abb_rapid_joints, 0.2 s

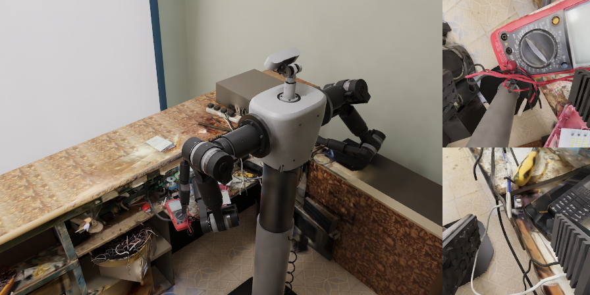R joints -117 60 100 -102 83 63 -83, 342 -343 77, 35 68 -65, 89 -46 0, 50. L joints -85 -103 125 -112 22 120 -85, 352 290 126, -4 14 -99, 86 -50 -10, 80. Camera -866 1068 1458, 63 -53 -56, -64 -77 0
T_ROB_R: MoveAbsJ [-117.0,59.7,99.9,-101.6,83.2,63.5,-83.2], vmax, fine, tool0;
T_ROB_R: g_MoveTo 50.1;
T_ROB_L: MoveAbsJ [-84.8,-102.8,125.0,-111.9,21.7,119.9,-85.1], vmax, fine, tool0;
T_ROB_L: g_MoveTo 80.0;

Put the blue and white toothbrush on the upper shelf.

T_ROB_R: MoveAbsJ [-111.3,61.6,94.2,-98.9,77.7,64.7,-83.0], vmax, fine, tool0;
T_ROB_R: g_MoveTo 29.0;
